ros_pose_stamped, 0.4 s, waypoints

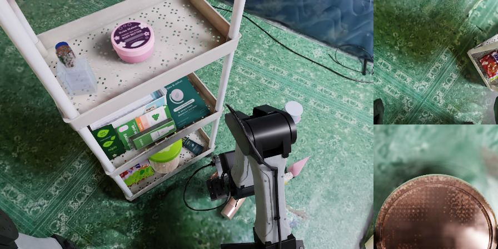R 245 -170 19, 31 10 -94, 29 -96 -1, 82. L 269 395 489, 46 -1 -89, 2 -100 2, 98. Camera -35 -34 945, 49 -2 -87, -4 -100 0
right_pose: {position: {x: 0.2452, y: -0.1695, z: 0.0194}, orientation: {x: -0.976, y: -0.142, z: -0.164, w: 0.030}}
right_gripper: {position: 0.0822}
left_pose: {position: {x: 0.2695, y: 0.3952, z: 0.4889}, orientation: {x: 0.972, y: 0.010, z: 0.236, w: 0.007}}
left_gripper: {position: 0.0981}

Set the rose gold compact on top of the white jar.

right_pose: {position: {x: 0.2551, y: -0.1675, z: 0.0386}, orientation: {x: -0.974, y: -0.139, z: -0.178, w: 0.023}}
right_gripper: {position: 0.0782}
left_pose: {position: {x: 0.2695, y: 0.3952, z: 0.4891}, orientation: {x: 0.972, y: 0.011, z: 0.236, w: 0.007}}
left_gripper: {position: 0.0982}
